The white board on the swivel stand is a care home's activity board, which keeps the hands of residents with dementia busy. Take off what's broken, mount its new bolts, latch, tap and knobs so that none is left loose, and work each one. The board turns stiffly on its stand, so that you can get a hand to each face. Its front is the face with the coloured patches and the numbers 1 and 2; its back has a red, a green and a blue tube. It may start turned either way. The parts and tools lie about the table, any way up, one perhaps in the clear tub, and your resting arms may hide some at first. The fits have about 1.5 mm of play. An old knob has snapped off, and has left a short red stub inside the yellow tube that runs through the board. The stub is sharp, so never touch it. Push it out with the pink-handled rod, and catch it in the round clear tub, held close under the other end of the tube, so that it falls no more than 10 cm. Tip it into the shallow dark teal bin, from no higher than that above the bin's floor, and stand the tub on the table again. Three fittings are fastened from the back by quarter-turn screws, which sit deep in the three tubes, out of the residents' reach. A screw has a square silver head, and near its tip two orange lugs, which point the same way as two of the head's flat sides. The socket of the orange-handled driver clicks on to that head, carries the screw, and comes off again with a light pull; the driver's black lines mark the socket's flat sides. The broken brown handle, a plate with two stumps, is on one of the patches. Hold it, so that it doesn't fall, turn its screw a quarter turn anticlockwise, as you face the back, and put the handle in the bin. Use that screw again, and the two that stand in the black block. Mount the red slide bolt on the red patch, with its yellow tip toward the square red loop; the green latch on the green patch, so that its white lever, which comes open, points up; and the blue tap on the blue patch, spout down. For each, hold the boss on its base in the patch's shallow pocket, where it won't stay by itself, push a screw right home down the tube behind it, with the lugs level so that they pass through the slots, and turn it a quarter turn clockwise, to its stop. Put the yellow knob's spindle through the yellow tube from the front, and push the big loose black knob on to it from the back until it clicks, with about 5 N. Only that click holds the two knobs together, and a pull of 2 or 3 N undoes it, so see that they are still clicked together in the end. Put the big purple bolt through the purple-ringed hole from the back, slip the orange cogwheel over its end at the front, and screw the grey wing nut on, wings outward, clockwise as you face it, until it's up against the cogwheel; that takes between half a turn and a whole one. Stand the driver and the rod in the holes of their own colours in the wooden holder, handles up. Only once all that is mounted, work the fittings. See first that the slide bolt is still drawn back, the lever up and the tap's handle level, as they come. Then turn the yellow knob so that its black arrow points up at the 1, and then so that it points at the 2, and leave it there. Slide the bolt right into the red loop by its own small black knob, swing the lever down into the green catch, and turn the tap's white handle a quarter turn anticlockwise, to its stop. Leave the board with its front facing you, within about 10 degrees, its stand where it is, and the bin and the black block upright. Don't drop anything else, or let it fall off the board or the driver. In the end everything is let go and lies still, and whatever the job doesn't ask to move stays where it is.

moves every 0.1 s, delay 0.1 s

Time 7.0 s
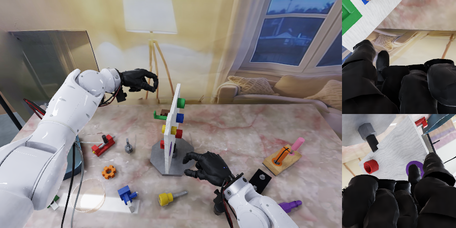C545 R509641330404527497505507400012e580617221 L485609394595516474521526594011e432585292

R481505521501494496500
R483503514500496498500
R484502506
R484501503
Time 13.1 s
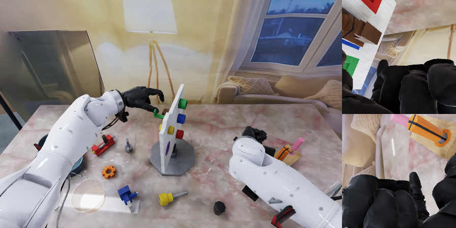C545 R589650352574566489486498401045e594602255 L487624383590534473528500596051e426598282

R507502502499501493500
R505502502499501495500
R507501503500500494500
R507501502500500494500
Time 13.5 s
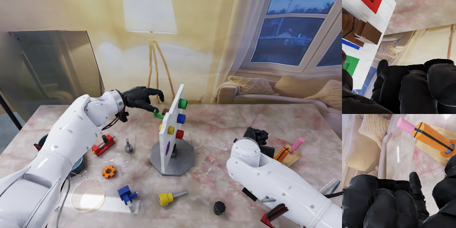C545 R592651353580558487485499401045e593602256 L487624384590534473528500596051e426598282

R506502502500500495500
R504501502500500496500
R505501502500501495500
R505501502500501495500
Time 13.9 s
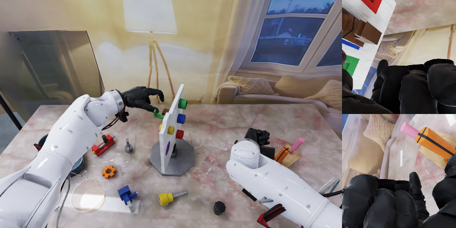C545 R595651353584552487484500401045e592602257 L487624384590534473528500596051e426598282

R503501501500500497500
hold
hold
hold
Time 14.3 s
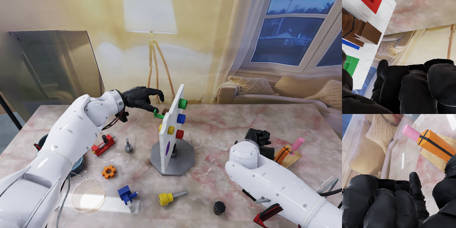C545 R596651353585550487484500401045e592603258 L487624384590534473528500596051e426598282

hold
R503501500500501500500 L503503499501500499500
R506502500 L505506499
R513505499500504500500 L509512497500501499500
R519506497500506500500 L512515496
R521508497500506500500 L512515497500501499500
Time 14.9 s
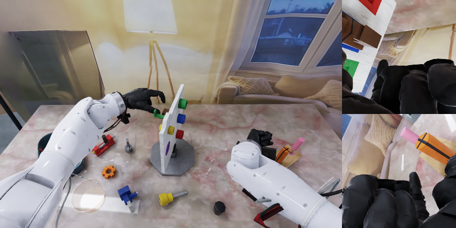C545 R601653353585550482479500402045e592603258 L490628383590534473529498596051e428599282

R518508497500505500500 L510512497
R513507498499504500500 L507509498
R509507499 L505505498
R507508500 L503504498
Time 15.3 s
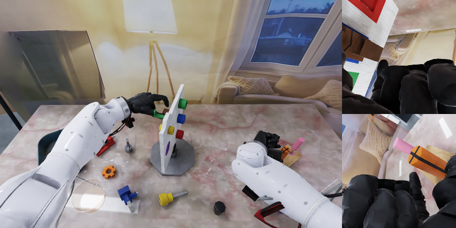C545 R607656352584550478475500403045e591603258 L492631383590533473529498596051e430599282

R507507499500502500500 L503503499
R505505499 L503503499
R503505499 L502502499
R503506500
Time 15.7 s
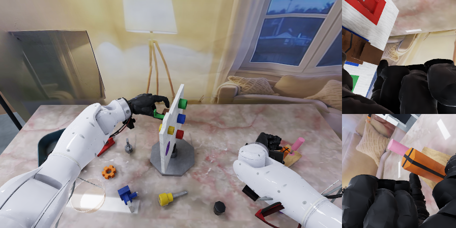C545 R609658352584549477474500404045e591603258 L492632382590533473529498596051e430599282

R502506500
R502506499
R501505499
R500504499
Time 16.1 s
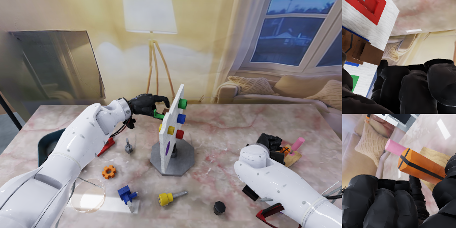C545 R610660352584549477473500404045e590603258 L492632382590533473529498596051e430599282

R499502500
hold
hold
hold
R499501500500500500460 L500500500500500499460
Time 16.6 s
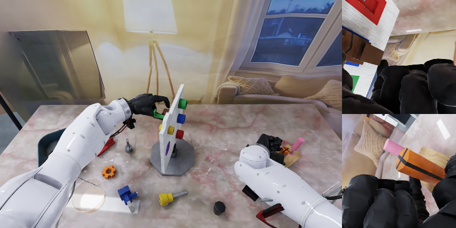C545 R610660352584550477473500404034e590603258 L492632382590533473529498596042e430599282

R499501500500500500460 L500500500500500499460
R500500500500500500480 L500500500500500500471
R500500499500500500480 L500501500500500501472
R500500499500500500480 L500501500500500501472
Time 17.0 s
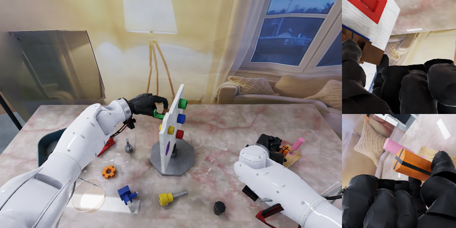C545 R609660352584550477474500404023e590603258 L493631382591533473529498596030e430599282

L500501500500500500472
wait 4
R501498500
R501496500
R500491500
R500487500
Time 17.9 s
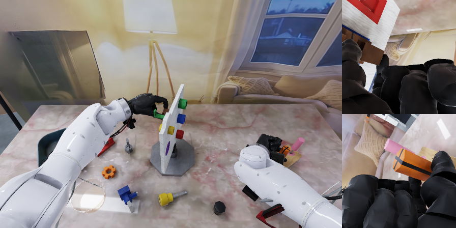C545 R609659351584549477474500403023e591603258 L492631382591533473529498596030e430599282

R501482501
R501479501
R498478502501501502490
R495477503500501504490
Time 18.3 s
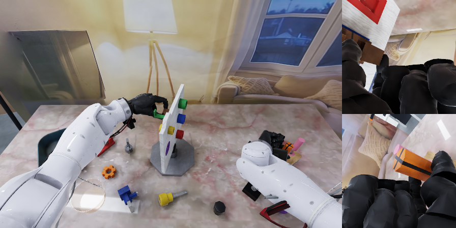C545 R609651351583551476473498404023e593601257 L492631382591533473529498596030e430599282

R488479505500503508490
R484481507500505511490
R477486509500506514490
R473489510499507516490
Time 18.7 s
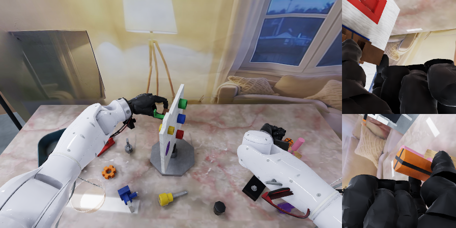C545 R602646352571563469467491406023e591601260 L492631382591533473529498596030e430599282

R472490510499508517490
R473490510499508518490
R474490509499508518490
R474490510499508517490
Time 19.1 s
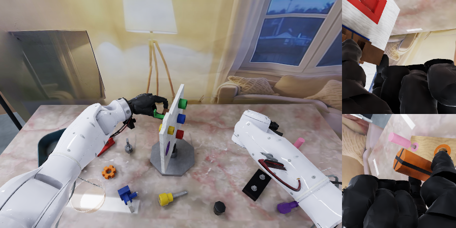C545 R592644354553575460460481410023e586601265 L492631382591533473529498596030e430599282

R473491510499508517490
R473491509499508517490
R474491509499508517490
R474492509499508517490
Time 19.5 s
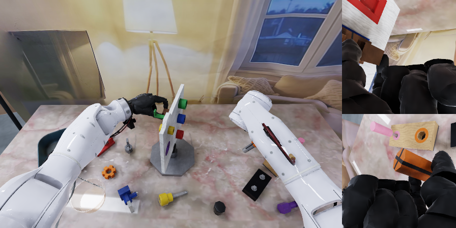C545 R581642357529584454457468416023e579601271 L492631382591533473529498596030e430599282

R473492509499508517490
R473492509499508518490
R473491509498508518490
R474491509498508517490
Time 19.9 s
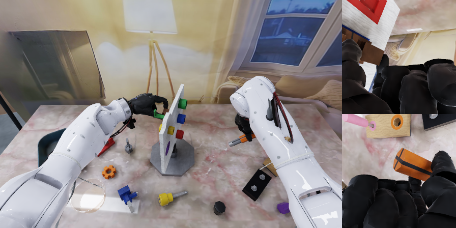C545 R569639360499586449457453422023e573598277 L492631382591533473529498596030e430599282

R473492509499508517490
R473492508499508518490
R473492508498508518490
R473492508498508517490
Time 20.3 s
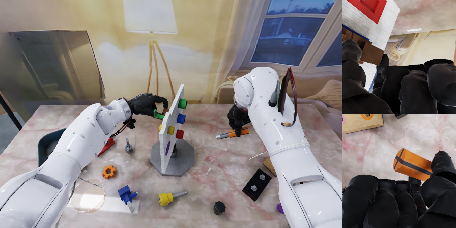C545 R558637363473581448462441428023e569596281 L492631382591533473529498596030e430599282

R473493508498508517490e496490509
R473493507498508518490e498491507
R478493507498507515490
R480494507499506513490
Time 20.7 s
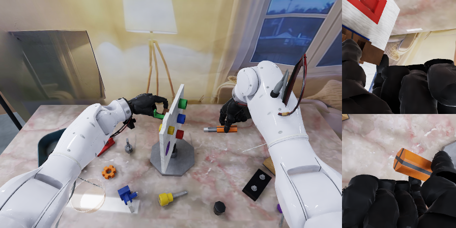C545 R548635365451571449469431434023e567593284 L492631382591533473529498596030e430599282

R482494506499505511490
R490496504500503506490
R492497504500503505490
R490497504500503506490e504497501
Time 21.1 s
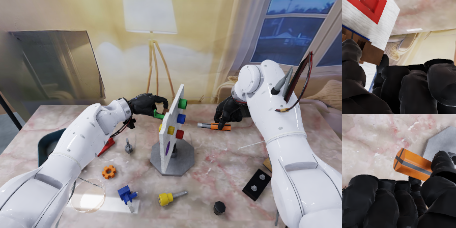C545 R545634366443566451472428436023e566592285 L492631382591533473529498596030e430599282

R490497503500503506490e505497501
R495497503500502504490
R494497503500502504490
R493497503500502504490
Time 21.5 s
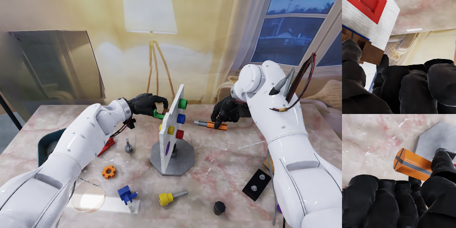C545 R542634366437561452475426438023e566592285 L492631382591533473529497596030e430599282

R492497503500502505490
R494497503500501504490
R497498502
R498497502e504498500
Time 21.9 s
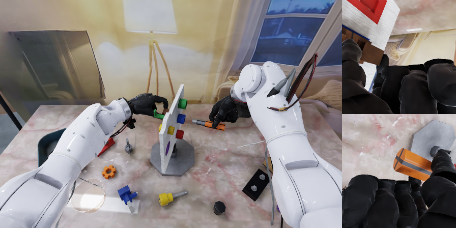C545 R539633367433558453478424439023e566592285 L492631382591533473529497596030e430599282

R498498502e504498500
R501499502
R500499502
R499498501
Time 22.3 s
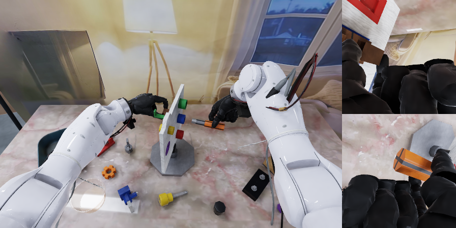C545 R539633367433558453478424438023e567591285 L492631382591533473529497596030e430599282

hold
hold
hold
hold
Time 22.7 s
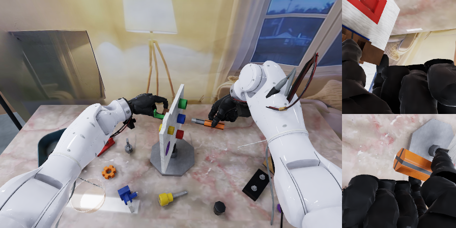C545 R539633367433558453478425438023e567591285 L492631382591533473529497596030e430599282

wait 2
R499499500
R497499499
R493499498
R491499497500501500490
R491500497
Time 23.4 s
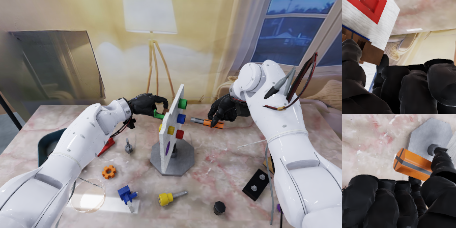C545 R537632367432558455477425438023e567592285 L493631382591533473529497596030e430599282

R492500498
R492500498e505499499
R493500498e506499499
R498501500
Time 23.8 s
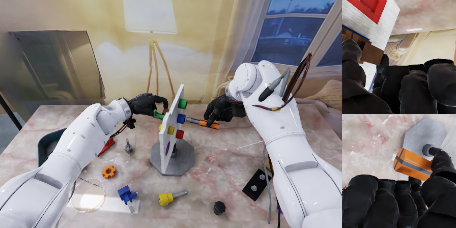C545 R534632366432558454478425438023e567592285 L493631382591533473529497596030e430599282

R498500501
R498500500
hold
hold
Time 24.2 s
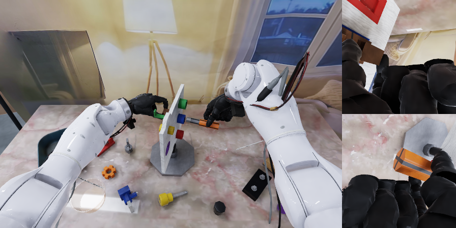C545 R534632366433558454477425438023e567592285 L493631382591533473529497596030e430599282

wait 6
R499500501
R498500501
R496500501501500500490
R495500502
R493500502
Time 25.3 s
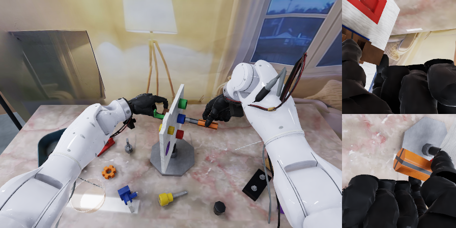C545 R532632367433558455477425437023e567592285 L493631382591533473529497596030e430599282

R493500502
R495499502e504495502
R495499502e504495502
R496500502
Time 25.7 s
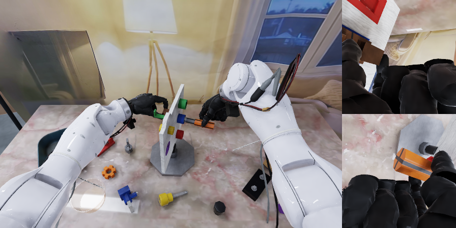C545 R530632367433558455477425438023e566591285 L493631382591533473529497596030e430599282

R496500502
R494500502
R494499503
R495499502
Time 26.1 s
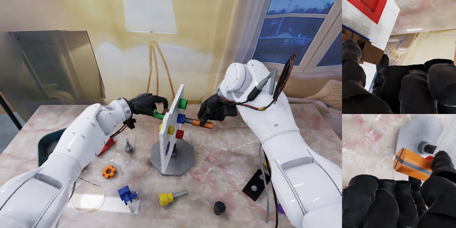C545 R528632368433558455477425438023e565590286 L493631382591533473529497596030e430599282

R495499502
R494499502
R494499502e502495503
R496499501e504495502
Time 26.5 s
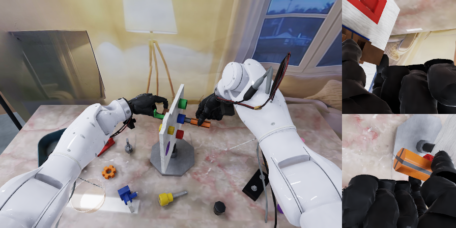C545 R526632368432558455477425438023e565590287 L493631382591533473529497596030e430599282

hold
hold
hold
hold
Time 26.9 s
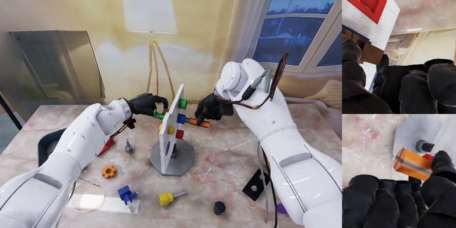C545 R526632369433559455477426437023e567590286 L493631382591533473529497596030e430599282

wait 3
R499499501504500499490
R499499501508500497490
R499500500513500496490
R499500499516499495490
R499501499518499495490
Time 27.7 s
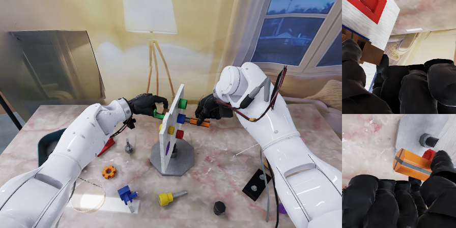C545 R526632369437570467472440425022e570596280 L493631382591533473529497596030e430599282

R499501498519499495490
R499501498518500495490
R499500498518500494490
R499500498518499494490
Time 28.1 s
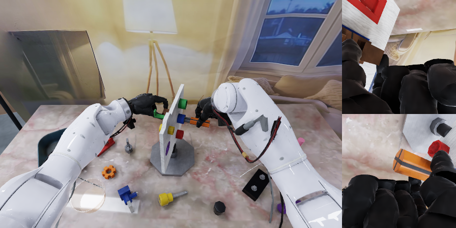C545 R526632369442580485469461414022e575602273 L493631382591533473529497596030e430599282

R499501498518499494490
R499501498518499495490
R499501498518499495490
R499501498518499494490
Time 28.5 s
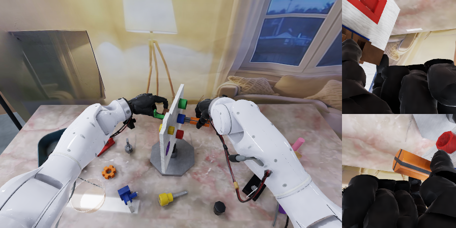C545 R526631370448585506467487406022e578607264 L493631382591533473529497596030e430599282

R499501498518500494490
R499501497518500494490
R499502497517499494490
R499502497517499495490
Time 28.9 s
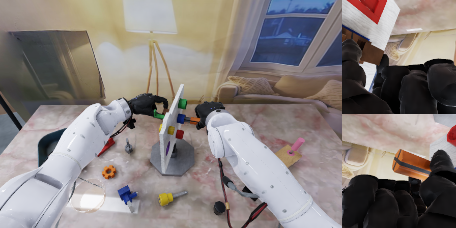C545 R526631370456585529467514407022e580611256 L492631382591533473529498596030e430599282

R499503498517499495490
R499503498517499494490
R499503498517500494490
R499503498517500494490
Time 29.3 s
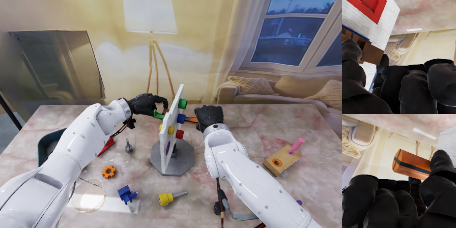C545 R526631370462577552470543415021e580614250 L492631382591533473529498596030e430599282

R499503498517500494490
R499503498517499494490
R499503499517499494490
R500504499514500495490
